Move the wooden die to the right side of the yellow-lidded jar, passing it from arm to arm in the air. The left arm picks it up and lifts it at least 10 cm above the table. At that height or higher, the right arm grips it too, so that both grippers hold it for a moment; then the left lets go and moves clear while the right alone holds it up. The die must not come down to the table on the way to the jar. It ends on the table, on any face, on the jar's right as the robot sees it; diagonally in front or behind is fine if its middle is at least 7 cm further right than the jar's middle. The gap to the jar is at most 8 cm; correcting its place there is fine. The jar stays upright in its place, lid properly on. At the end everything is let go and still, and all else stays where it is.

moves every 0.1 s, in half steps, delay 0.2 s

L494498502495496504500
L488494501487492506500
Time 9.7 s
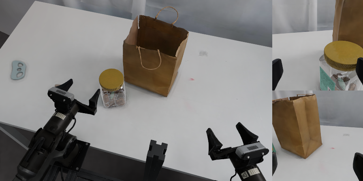C560 R571677323478510597597515521100 L462678357535520591593502464100

L480492504478488510500
L476488503472484512500
L473492506467482516465
L470498511464482519465
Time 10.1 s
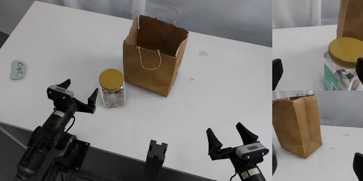C560 R571677323478510597597515521100 L459677358528531591595504469100

L467506516461482517480
L462512521459482518500
L458524529457482516500
L467518522472494510500
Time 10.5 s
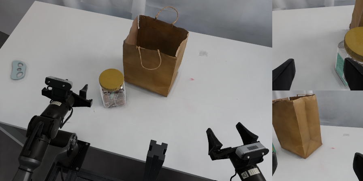C560 R571677323478510597597515521100 L453679360514552584597508479066

L463522523471498506500
L456528529470504502500
L448534536467508501500
L454530534473508501500
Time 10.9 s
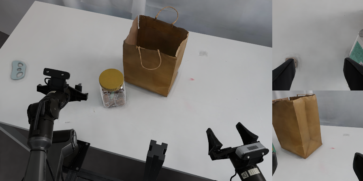C560 R571677323478510597597515521100 L445684364504569572598511485066

L449530531475508501500
L440532530475506499500
L434534529475506499500
L454522521482506497500
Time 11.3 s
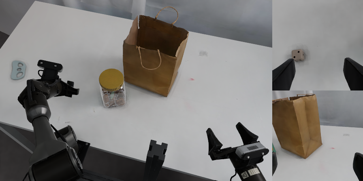C560 R571677323478510597597515521100 L436690369505581559598509480066

L457524518486506496500
L459528518488506495500
L459528518488508495500
L465524516490506495500
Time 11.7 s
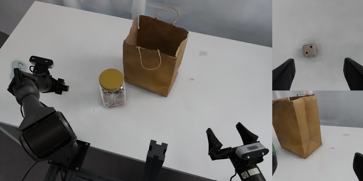C560 R571677323478510597597515521100 L427696372506586550597506478066

L475516513493504496500
L483514513495504497500
L489514512
L489514512
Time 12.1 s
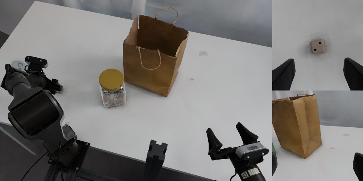C560 R571677323478510597597515521100 L422700374509589545597502475066

L489512513499502496500
L487510514
L485510515499500498500
L485510515
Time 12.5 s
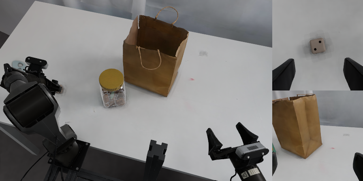C560 R571677323478510597597515521100 L421703374512590542596499473066

L489506513
L491502511
L495498510
L494498508
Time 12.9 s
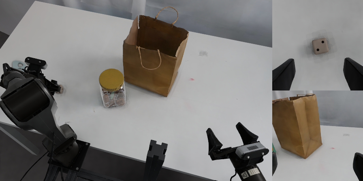C560 R571677323478510597597515521100 L420705375513590542596499473066

L496498507
L494496508
L496498507
L497498505
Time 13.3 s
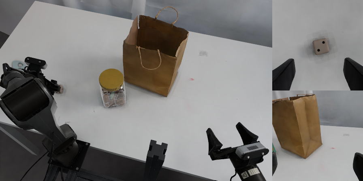C560 R571677323478510597597515521100 L420704375513590542596499473066

hold
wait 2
L504514505498496501500
L508528512498490501500
L513538515498480501500
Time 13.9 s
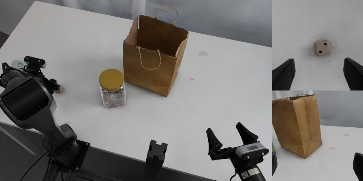C560 R571677323478510597597515521100 L419705376512590543596500473066

L520544511498472499500
L522550510497470497500
L520550511499472496500
L517540508499480498500
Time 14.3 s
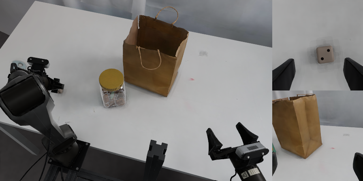C560 R571677323478510597597515521100 L421710380506590544599501485066

L512536505499488498500
L508532506
L507530504
L509526502
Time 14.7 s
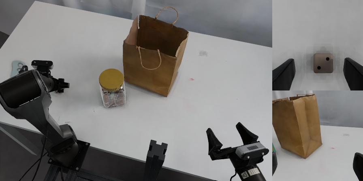C560 R571677323478510597597515521100 L422716383502589545600500495066

L510522499
L510520499
L510522497
L510520497
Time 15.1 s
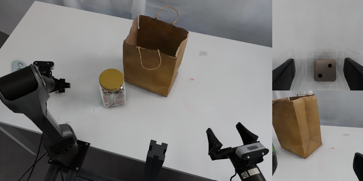C560 R571677323478510597597515521100 L422719385502589545600500495066

L509516495
L511512495
L510510493496502499460
L510508493496502499460
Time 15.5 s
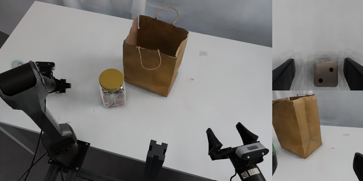C560 R571677323478510597597515521100 L421721386502589545600500495066

L510506491498502499460
L508504491498502499469
L508506491498504501471
L508504491498502499471
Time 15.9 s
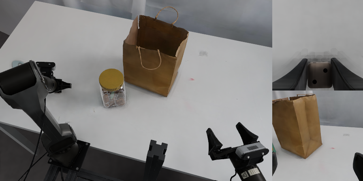C560 R571677323478510597597515521100 L422721386502590544600500496029

L508504491498502501471
L509504493
L507504494
L504504493
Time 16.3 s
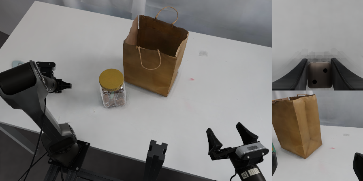C560 R571677323478510597597515521100 L422721386501590544600501495029

L504504493
L503502495
hold
hold
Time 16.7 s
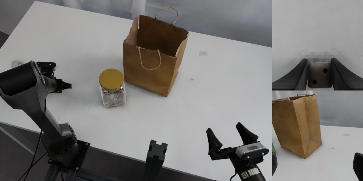C560 R571677323478510597597515521100 L422721385501590544600501495029

hold
L502480499
L504456499499500498490
L511432495496494495490
L515410500499490496490
L510408505499488498490
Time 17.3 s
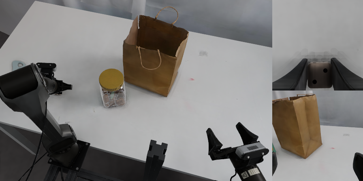C560 R571677323478510597597515521100 L425717382503591541600499496029

L517408501499484496490
L524408497498482494490
L531406493500480492490
L521424500501484496490
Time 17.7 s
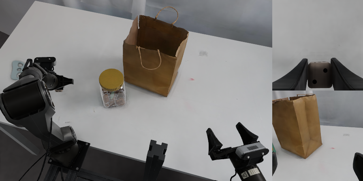C560 R571677323478510597597515521100 L429707380504593537600495502029

L529428498504486493490
L539426497505486488490
L550420494504484484490
L537434498505486488490
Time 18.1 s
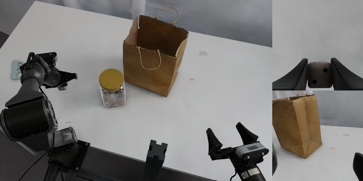C560 R571677323478510597597515521100 L435698377507594534599489510029

L541436497504488486490
L550434492506490484490
L561428489505490480490
L546438495506492484490
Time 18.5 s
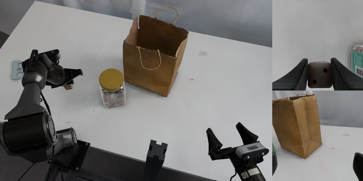C560 R571677323478510597597515521100 L445690373514594532596480517029

L550438494507490481490
L558434492506490477490
L568430485505488474490
L554440491506492477490
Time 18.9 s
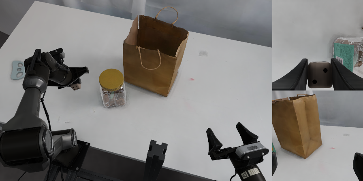C560 R571677323478510597597515521100 L452685370521593532594472521029

L555440488506490476490
L563436486505490474490
L570430482502488470490
R494492502500498506500 L576430481501488466490
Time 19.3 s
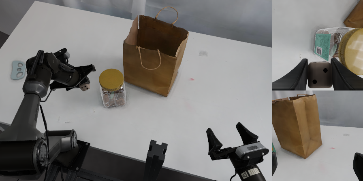C560 R571677323478510597597515521100 L463678365532590531587459527029

R489486505501496510500 L577430478500488465490
R487482506501494512500 L567434481501488466490
R479470508504492520500 L570434482498488465490
R474462512503490526500 L574432481495490462490
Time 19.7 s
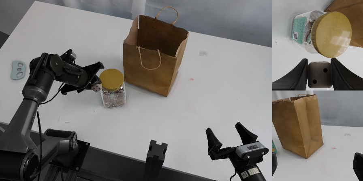C560 R570677323476509597596518522100 L472673361543585529579448534029

R476462511503490524500 L563436486499492467490
R474454512503490526465 L565434488498490465490
R470448513504488530465 L571430488497490461490
R474454510505490526480 L559434496500490465490
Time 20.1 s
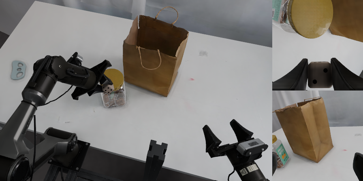C560 R565673324470507595592530527085 L482668357555580525569440541029

R474450510506490527500 L563430496498492463490
R470448513504488530500 L571428492495494460490
R476454511505492524500 L559434496496494466490
R476450511505490526500 L563432496494492464490
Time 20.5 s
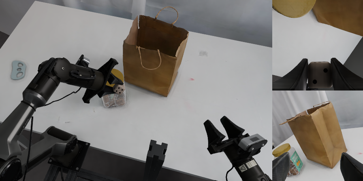C560 R560668326463501593584543533065 L492663354567571521556432548029

R472448510504488528500 L569430495491494461490
R477454509505490524500 L558434498495494466490
R478450510503488526500 L562434499490494465490
R474448512504486528500 L570432497485494463490
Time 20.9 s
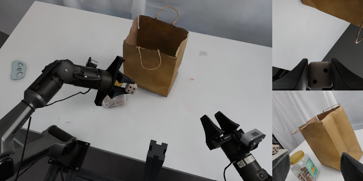C560 R556662327458495591575554538065 L500657351578560518543427554029

R477454509504486522500 L558438500489494468490
R477452509507484523500 L563432501488494466490
R476450509505482524500 L571428501485494463490
R479456508504484522500 L561432501489494468490
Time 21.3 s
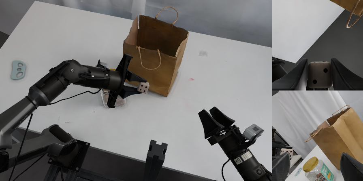C560 R552657328455489589565564541065 L509653349586550514532428562029

R476454505504480522500 L561428503486492466490
R474452505504480522500 L567422502484492465490
R476458505503482518500 L561426501487492468490
R483458505503484518500 L555428503487492470490
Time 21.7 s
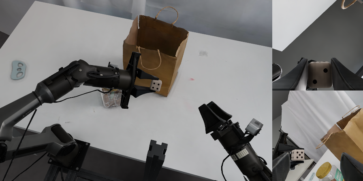C560 R549650330450482585553571546065 L519647347592538511520431570029

R488462508502486516500 L551434504488492472490
R487466506502486516500 L547432503488494474490
R489470505504488513500 L540436503493494477490
R493476504502492508500 L528444504497496482490
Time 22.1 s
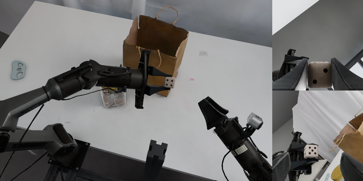C560 R546645330445477581541576550065 L527644347595529511510438577029

R493472506503490510500 L532442501495494481490
R491466507502486514500 L541434499491494477490
R491472505503488512500 L533440499495496481490
R492480502504492505500 L520450505500496485490
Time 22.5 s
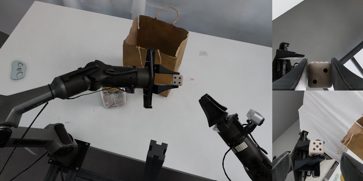C560 R545641331443472577532579552065 L533640346597522511504442582029

R497488503 L510458505503498489490
R499490504 L505460505504498491490
R499490504 L505462505504498493490
R499490502 L505462505504498493490
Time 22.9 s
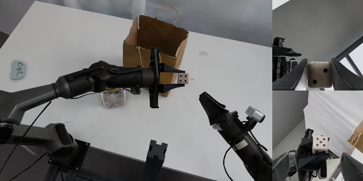C560 R545640331442471576529580553065 L534638346597520512502443582029

R499494502 L503470503504498493490
L502484501
L500494500
L500494500
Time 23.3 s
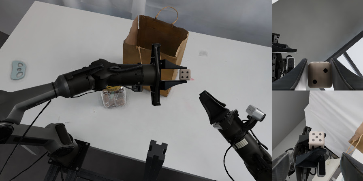C560 R545639331441471575529579554065 L534635347598517513500442581029

hold
hold
hold
hold
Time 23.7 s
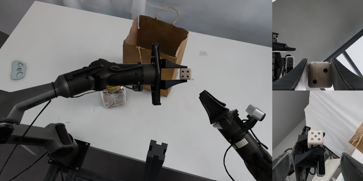C560 R545639331441471575529579554065 L534634347598517513499441581029

R490494515501502502500
R480486531
R473480545499504504500
R475480551498506507500
R478484548498506507500
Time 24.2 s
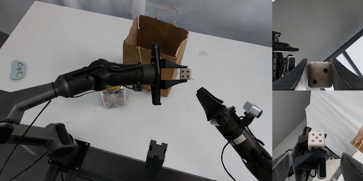C560 R542637335441469575529579555065 L534634347598517513499442581029

R482488538497506505500
R484490530
R486492523
R487496518
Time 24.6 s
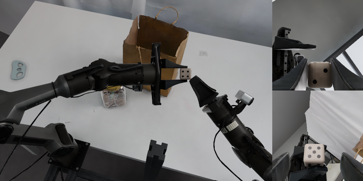C560 R538634341444468576528580554065 L534634347598517513499442581029

R490498515
R490500515
R489498513
R491500511
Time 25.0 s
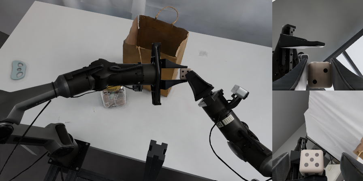C560 R536634345444469577528580553065 L534634347598517513499442581029

R492502509
R496502507
R497502505498500499460
R499502502498500499460
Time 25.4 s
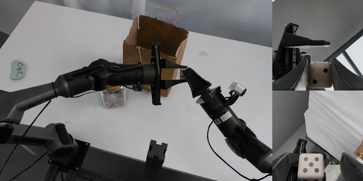C560 R535633346444469577528580553065 L534634347598517513499442581029

R498504501496500501460
R498506501496500501468
R498508501496500499471
R501508502496500499471
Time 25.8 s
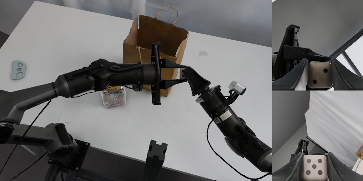C560 R534632346444468576528580554029 L534634347598517514499442581029

R501508502496500499471
R501508502
R499508502
R501508502
R501506502
R501506502
R500504500
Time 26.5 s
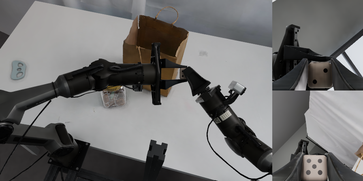C560 R534632346444468576528580553029 L534634347598517514499442581029

hold
L500500500500502500526
L500500500501502502526
L500500500500500500521
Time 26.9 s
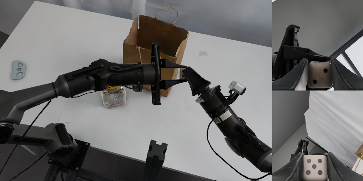C560 R535634347444471578529581551029 L534634347598517513499442581042

R498486494507500502490
R500484494509498504490
R500484494507498504490
R499488496505500503490
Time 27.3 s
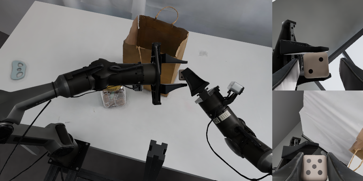C560 R534635347444472578529582550029 L534634347598517513499441581054

L483500499
L468498497
L443494491
L427496485
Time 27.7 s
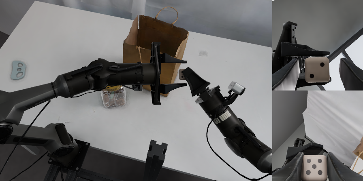C560 R534634347444470577528581552029 L532633347598515514498442581054

L446502486
R494514502500498494490 L448504486
R488528501501498487490 L440504488
R480546504499498482490 L436504487
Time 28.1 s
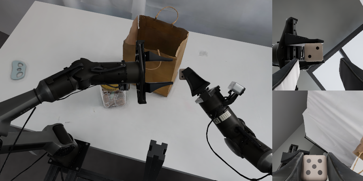C560 R534634347444470577529581552029 L521630345598515514497442581054

R471562502499496473490 L442504485
R465576502499494467490 L455506488
R463582500500492463490 L462508490
R472560498500494471490 L475510493
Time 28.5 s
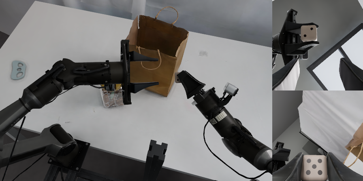C560 R531642348441478577537577551029 L512628344598514514497442581054

R472562498500494471490 L481510493
R468572499499494467490 L484510494
R471574500499494469490 L484510496
R471580500499492467490 L487510498
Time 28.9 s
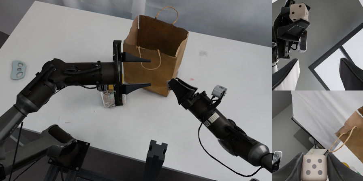C560 R527653348435488575548570552029 L509628343598515514498441581054

R471584500498492465490 L488508495
R470578498499492467490 L489508497
R472582498499492469490 L491506496
R473588499497492468490 L493506496
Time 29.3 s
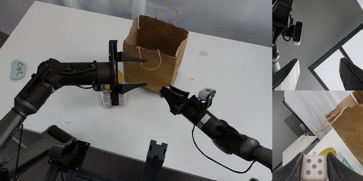C560 R522666349432500573558561554029 L506628343598516514498441581054

R473592501497492468490 L493506496
R483560499500494479490 L495504497
R484558501500496479490 L499506496
R482564503502496479490 L501506498
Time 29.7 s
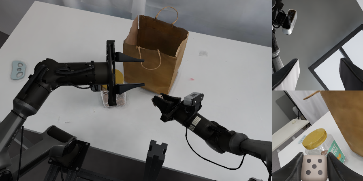C560 R518680348429514569565551556029 L505628343598516514498442581054

R479578506501494473490 L499506498
R485552506501496483490 L501506498
R482550509503494480490 L501504498
R478560510502494477490
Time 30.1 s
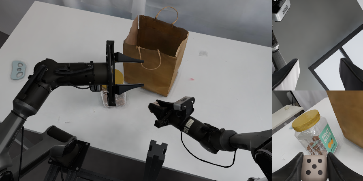C560 R516693348430525567570542558029 L505628343598516513498442582054

R476564511501492475490
R473570514501490468490
R468574519500488463490
R475556515500492471490
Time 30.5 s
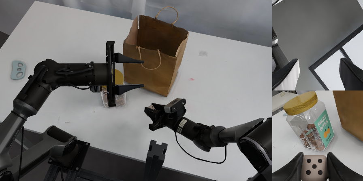C560 R512702350430533564572533562029 L505628342598516513499442582054

R473548520499490469490
R468544528500488465490
R467536538501488458490
R470532542502488456490
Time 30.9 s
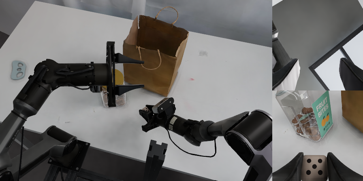C560 R507712355435546560573517566029 L505628342598516513499442582054

R478530540502490458490
R485530535502490464490
R494524523501494475490
R499526511500496485490
